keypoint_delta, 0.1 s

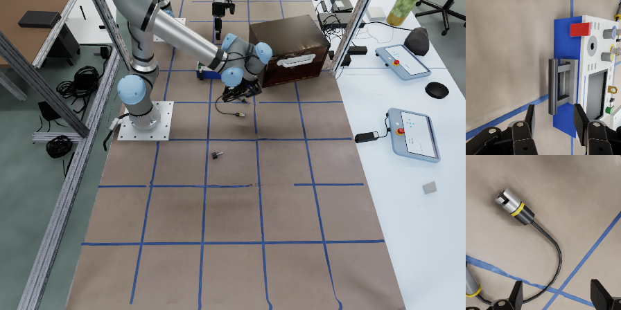R -18 915 833, -46 89 2, -72 -36 -60, 69. L -90 907 1301, -4 71 -71, -5 -71 -71, 43. Camera 1006, 0 87 49, 100 0 0

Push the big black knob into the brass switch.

R482509428504482551520522533 L500500500500503503500497497
